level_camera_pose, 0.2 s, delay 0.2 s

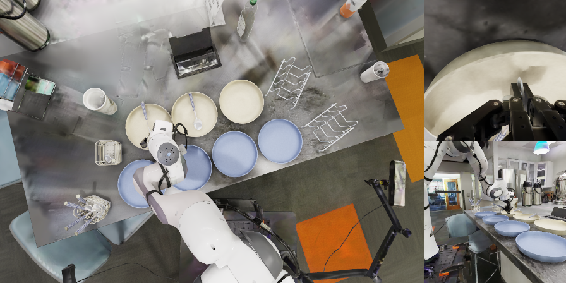R -218 961 120, -35 89 28, -81 -14 -57, 9. Camera 988, 6 99 9, 100 -6 0
R445740280465589528419486443009

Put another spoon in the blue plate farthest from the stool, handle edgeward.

R447735278466590528419487443030
